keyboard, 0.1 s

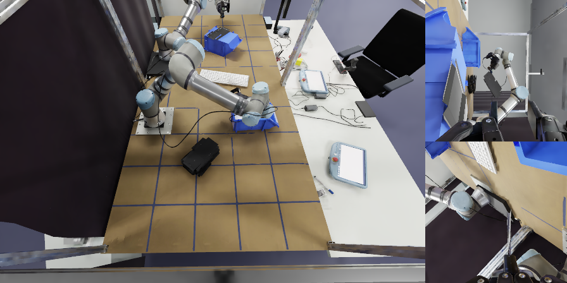R 76 779 783, -67 27 69, -34 72 -61, 1. L 92 785 1828, 16 -8 -98, 4 -100 8, 35. Camera 1018, -1 87 49, 100 1 0

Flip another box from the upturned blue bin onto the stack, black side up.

R> a6 f9 s33 i2 q4 l3 x1
